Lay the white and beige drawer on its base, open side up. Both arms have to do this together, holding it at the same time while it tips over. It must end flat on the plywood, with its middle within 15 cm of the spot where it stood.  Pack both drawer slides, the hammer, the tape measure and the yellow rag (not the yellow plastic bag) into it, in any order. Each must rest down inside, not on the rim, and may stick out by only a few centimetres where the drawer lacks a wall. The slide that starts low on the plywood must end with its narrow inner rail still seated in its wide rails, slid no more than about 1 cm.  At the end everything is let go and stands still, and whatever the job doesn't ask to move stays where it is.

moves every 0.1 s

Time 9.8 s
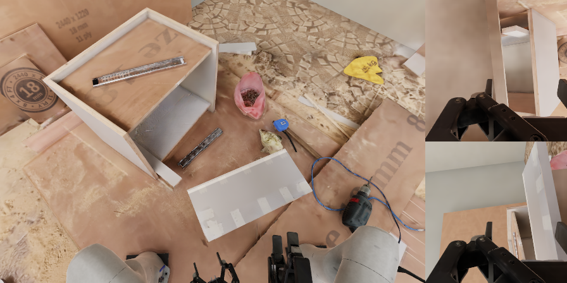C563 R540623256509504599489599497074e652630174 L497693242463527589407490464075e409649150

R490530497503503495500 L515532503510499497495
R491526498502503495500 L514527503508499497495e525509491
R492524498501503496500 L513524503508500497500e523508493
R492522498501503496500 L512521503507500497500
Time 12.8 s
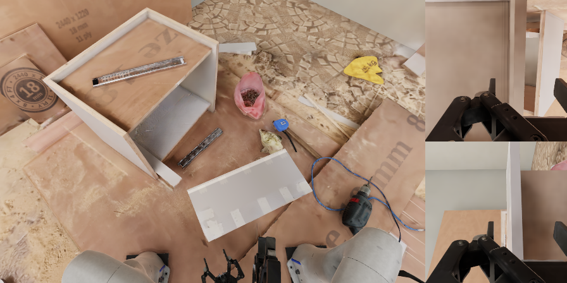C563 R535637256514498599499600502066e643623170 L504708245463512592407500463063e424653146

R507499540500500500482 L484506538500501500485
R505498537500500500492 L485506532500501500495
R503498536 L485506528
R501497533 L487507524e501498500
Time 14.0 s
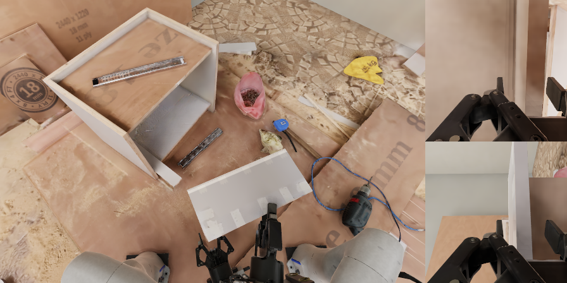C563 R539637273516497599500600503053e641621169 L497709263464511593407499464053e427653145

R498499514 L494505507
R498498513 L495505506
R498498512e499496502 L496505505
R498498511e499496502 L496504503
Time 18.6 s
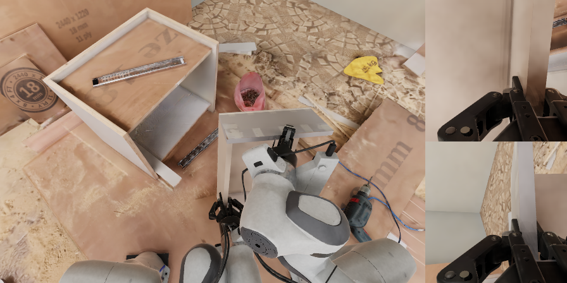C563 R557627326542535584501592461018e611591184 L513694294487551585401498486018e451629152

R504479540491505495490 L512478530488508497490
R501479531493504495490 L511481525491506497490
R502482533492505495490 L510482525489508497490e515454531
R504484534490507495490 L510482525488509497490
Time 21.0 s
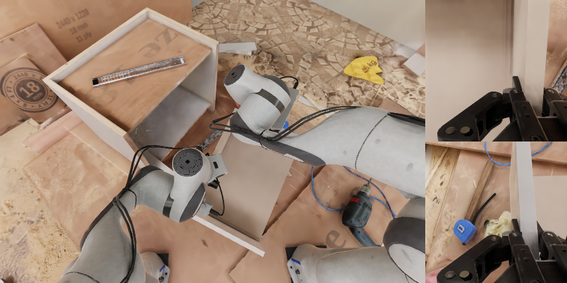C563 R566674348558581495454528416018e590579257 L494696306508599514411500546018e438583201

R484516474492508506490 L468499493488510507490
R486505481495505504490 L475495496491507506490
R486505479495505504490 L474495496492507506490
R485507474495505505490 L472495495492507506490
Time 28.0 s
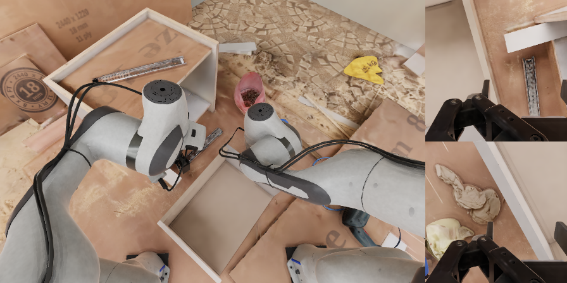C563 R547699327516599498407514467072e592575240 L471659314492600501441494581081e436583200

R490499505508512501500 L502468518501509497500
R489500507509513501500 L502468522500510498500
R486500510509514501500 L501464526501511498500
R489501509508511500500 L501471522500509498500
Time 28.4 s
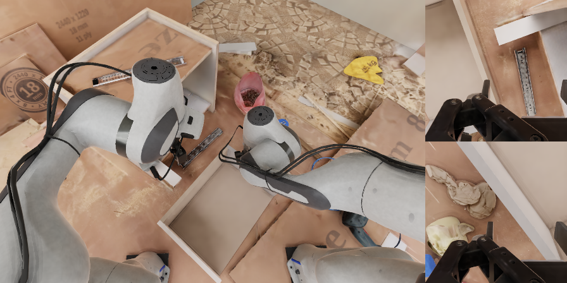C563 R544699329513599504403513481072e592575239 L470648319493600504446492584081e435582202

R487502513507512499500 L500471525500509497500
R484503518507514498500 L498471528500509497500
R479504523506515499500 L496468532500510498500
R480505521504512499500 L497474527500509498500
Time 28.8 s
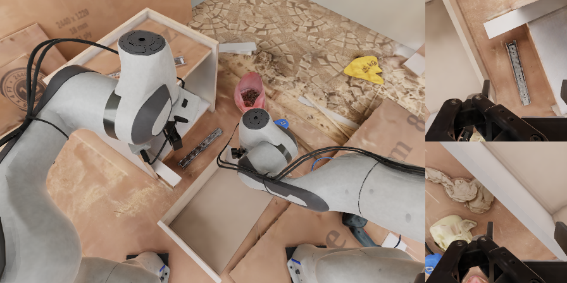C563 R541699332513599509401514495072e591575241 L469639326494600507451491587081e436581207

R474507527502513499500 L496475530499508498500
R469508532501515499500 L494476533499508498500
R464510537500517498500 L491473538500509498500
R470510531499513498500 L493479532500508498500
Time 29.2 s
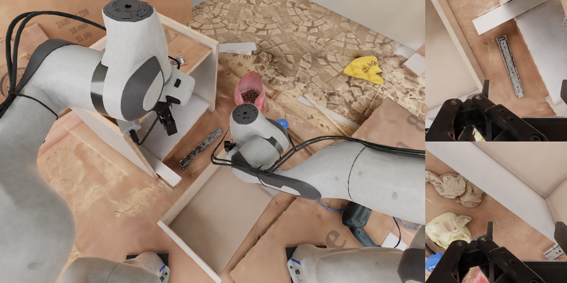C563 R534699338514598511401513509072e590577249 L466631334496600508455491589081e436580214

R467511532497514498500 L491482535499507499500
R465512534495515497500 L488484537499507499500
R460512537495516496500 L485483542499507499500
R464511532495513496500 L487486536499506499500
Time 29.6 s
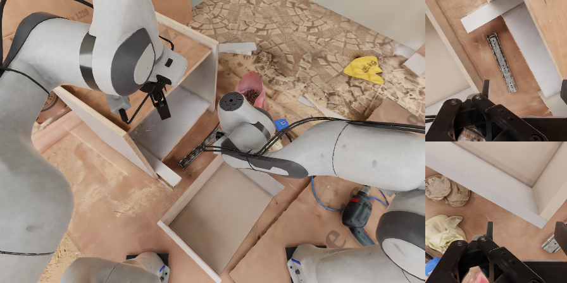C563 R526700345515599507403513522072e588581262 L463625343497600509458491590081e437579222

R463515533495514497500 L485489539499505499500
R463518535495515497500 L483491541499505499500
R461520538496517497500 L480492545499505499500
R467518533496514497500 L483494538499505499500
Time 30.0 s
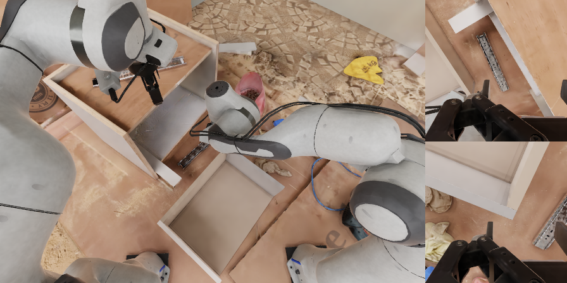C563 R516702353514599501407513534072e584588274 L457622353498600509460491591081e438579231

R466523532497515497500 L482496540499504499500
R466526530497516498500 L482497541499504499500
R463529531498517499500 L480497545499504499500
R470526526498514498500 L484498538499504499500
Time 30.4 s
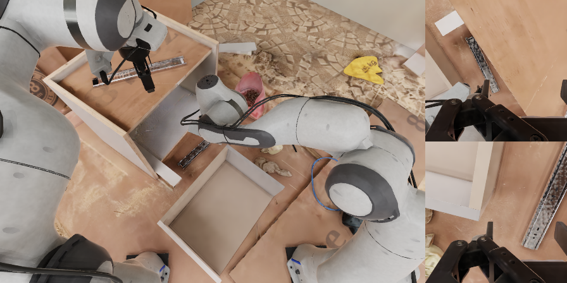C563 R506707359511599497412511547072e579596283 L451621363497600509460491591081e439580241

R471531520500514500500 L484498540498504498500
R471536515501515501500 L483498541498504498500
R469540512502516503500 L481497546499504497500
R474535511502512503500 L486498539499504497500
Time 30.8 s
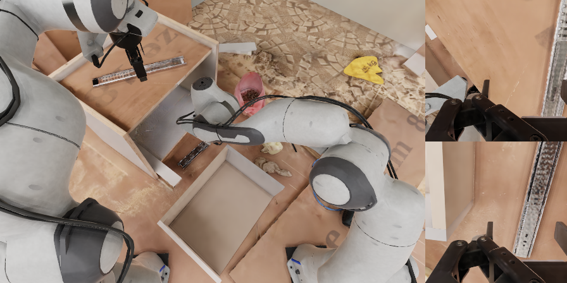C563 R499715362506600496419507558072e576603289 L444620373497600508460492591081e440583253

R476540509503511503500 L486499540499504497500
R478545508503511503500 L486499542499504497500
R478550507503511503500 L484498546500504497500
R482545505503509502500 L487498540500504497500
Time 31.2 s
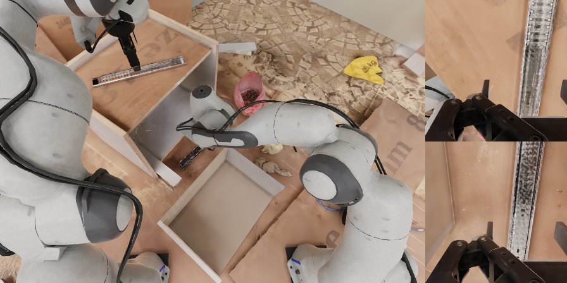C563 R493725363500600498425501566072e573608292 L438620383497600507460493591081e439589265

R488544504502506500500 L494500530500504497500
R493540504502504499500 L501500520500505497500
R496536505502502498500 L505499512500505497500
R497533505502502497500 L506498507501504497500
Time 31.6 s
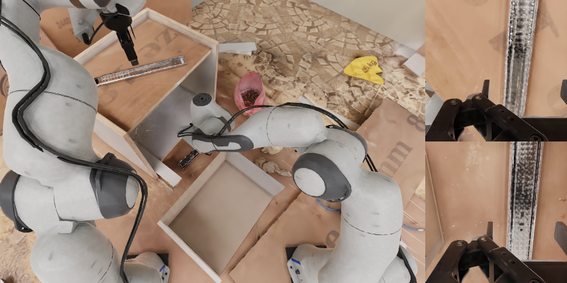C563 R491734363498600498427500569072e571612294 L437620388497600506461493592081e439594273

R498529505502501497500 L505499505501504497500
R497526505502501497500 L504500504501504498500
R497523505502501497500 L503501503500503498500
R497522506502501497500 L502502503
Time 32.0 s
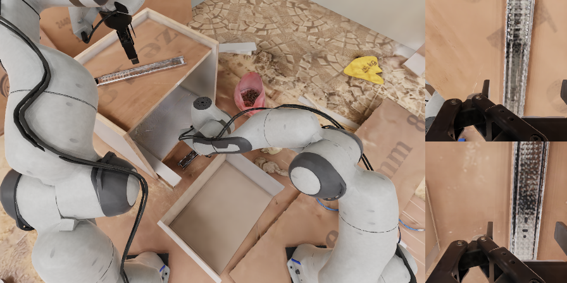C563 R491738363498600498427500569072e570614295 L437619389500600507463493593081e439594273

R497522506502501497500 L502502502
R497521506502501497500
R497520506502501497500
R497518506502501497500
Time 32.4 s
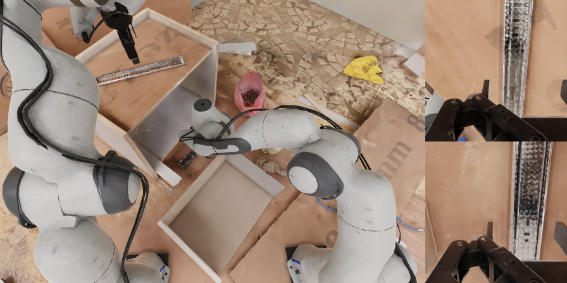C563 R491741363498600498428499569072e570615296 L438620390500600507464494593081e439595274

R497516506502501497500 L500499498
R497514506502501497500
R497513506502500497500
R497513506502500497500
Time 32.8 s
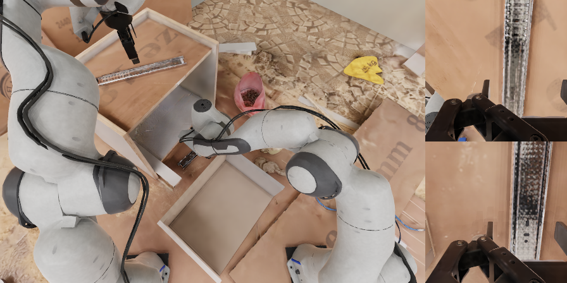C563 R491742364498600499428499569072e569616296 L438620390500600507464494593081e439595274

R497512504501500497500
R498509503e491508500
R499505502
hold
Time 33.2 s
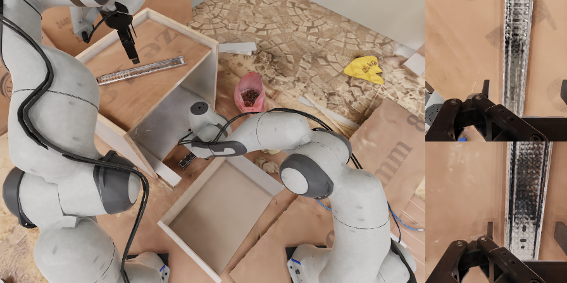C563 R490745365500600501428500569072e567619296 L438620390500600507464494593081e439595274

R501497499
R502496497
R502496497
R502497496
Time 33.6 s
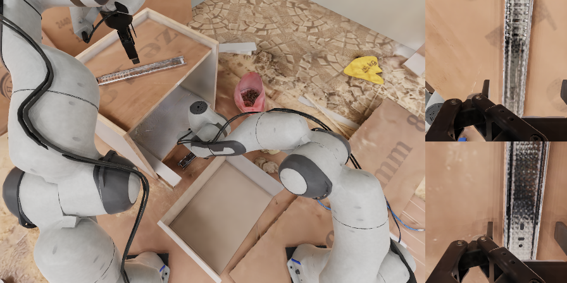C563 R490745365501600501428500569072e567620296 L438620390500600507464494593081e439595274

R502498496
R502497497
R502497497
R502497498
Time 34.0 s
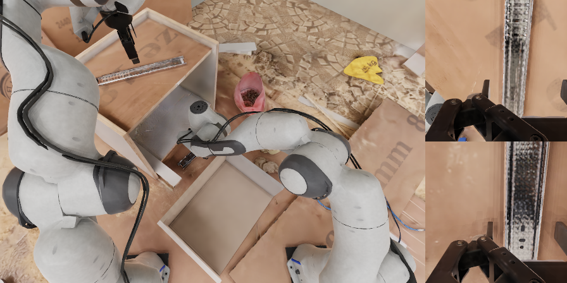C563 R490745365501600500428501570072e567620296 L438620390500600507464494593081e439595274

R502498498
R502498498
R502499498
R502500498
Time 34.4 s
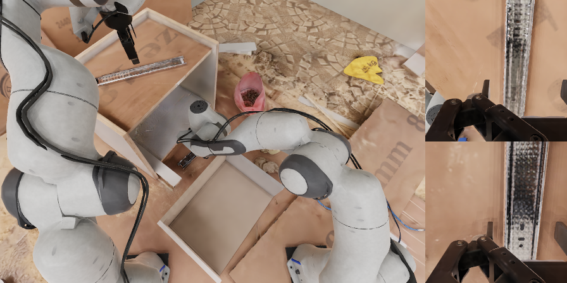C563 R490744365500600500428501569072e567619296 L438620389500600506464494593081e439595274

R502500498
R502500498
hold
hold
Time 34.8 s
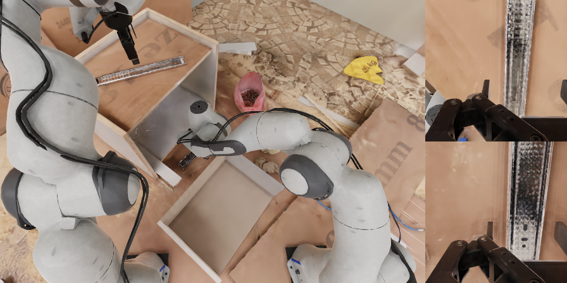C563 R490744364501600500428501569072e567619296 L438620389500600506464494593081e439594274

hold
hold
hold
hold
R499501501500501501460
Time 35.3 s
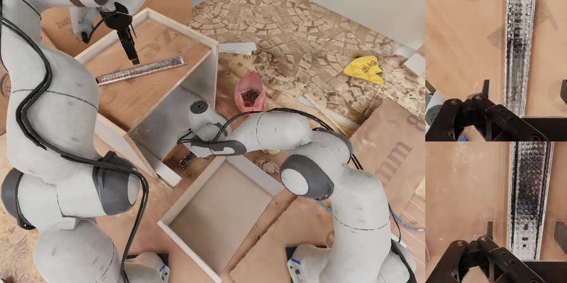C563 R491744364501600499428501569070e567618296 L438620389500600506464494593081e439594274

R499501501500501501460
R499501501501500501460
R499501501501500500460
R499501501501500500460
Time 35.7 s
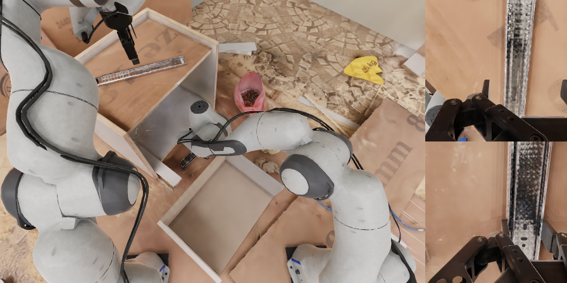C563 R490744364500600500428501569041e567618296 L438620389500600506464494593081e439594274

R500501500500500500460
R499501500500500500460
R499501501500500500460
R499501501
R500501501
R499501501
R500501501
R500486500
R500471500
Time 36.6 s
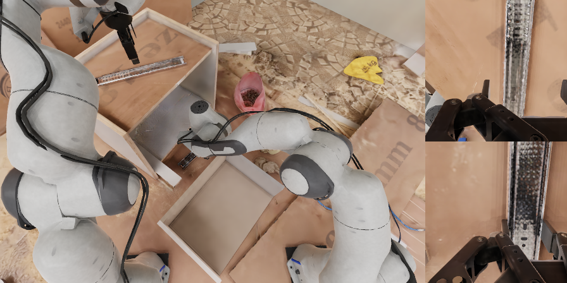C563 R490744364500600500428500569041e567618296 L438620389500600507463494593081e439594274

R500456499
R501456498
R503450492
R505447487
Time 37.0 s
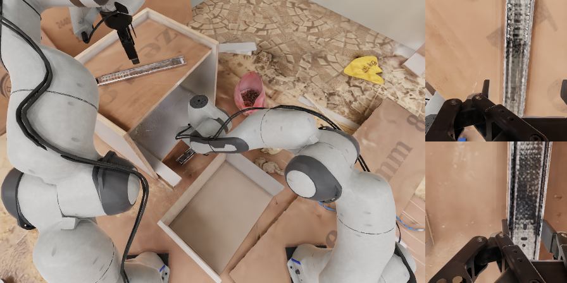C563 R490734366500600502428499570041e568613293 L438620389500600507463494593081e439594274

R507445483
R507454485
R508453483
R509453480
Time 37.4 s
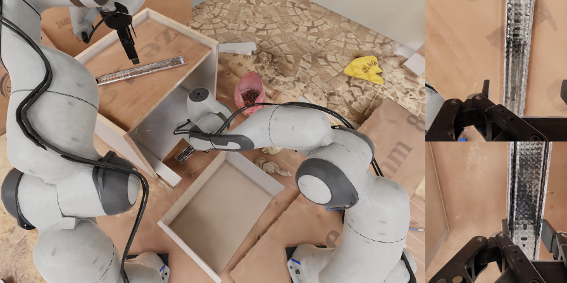C563 R490722363500600501428499570041e571606289 L438620389500600507463494593081e439594274

R510449478
R509457481
R512458475
R514460468499498499490
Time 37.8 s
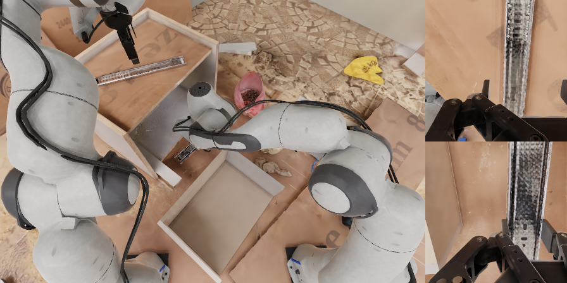C563 R492712359500600501428499570041e574599284 L438620389500600507463494593081e439594274

R517459462
R515466468
R518470463
R520476459
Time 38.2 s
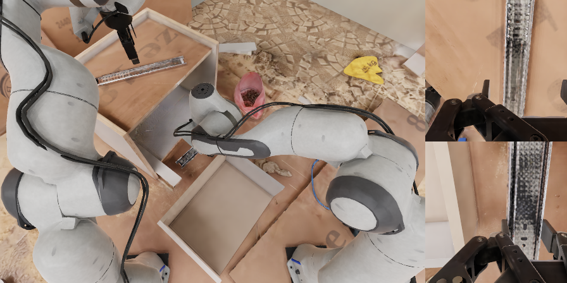C563 R495705350500600501428500569041e577592277 L438620389500600507463494593081e439594274

R522478452
R518482462
R517484461500498501490
R517487460
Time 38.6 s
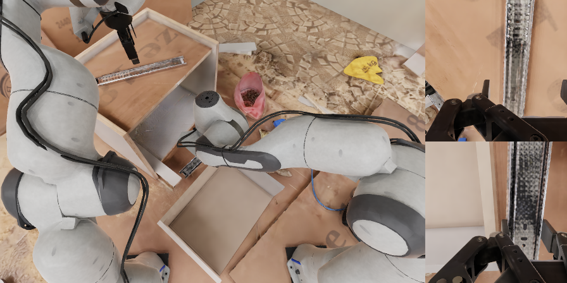C563 R499702339501600499427502569041e581586268 L438620389500600507463494593081e439594274

R519490455
R516490464
R516490463502498501490
R516490462502498501490
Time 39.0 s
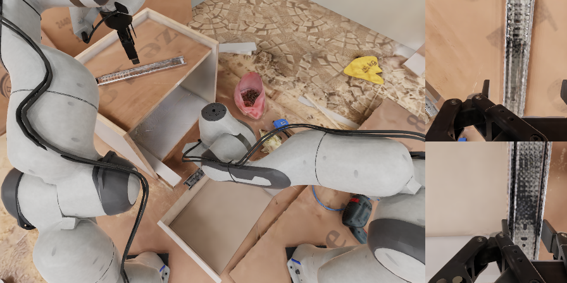C563 R504702327501600498427502568041e583581259 L438620389500600507464494593081e439594274

R518491457502498501490
R515490466
R516490465502498501490
R515490463502498501490
